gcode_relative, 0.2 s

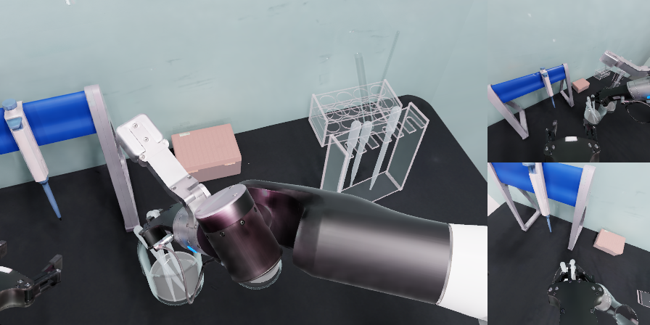R 577 95 159, 61 34 -72, 49 -87 0, 9. L 514 256 224, 76 -40 -51, -46 -89 0, 68. Camera 166 62 799, 60 -13 -79, -22 -98 0

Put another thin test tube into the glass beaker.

T1 G91 G1 X-0.6 Y-0.5 Z-3.8 A0.0 B0.0 C0.0 S8.0
T2 G91 G1 X0.0 Y0.0 Z0.0 A0.0 B0.0 C0.0 S69.4
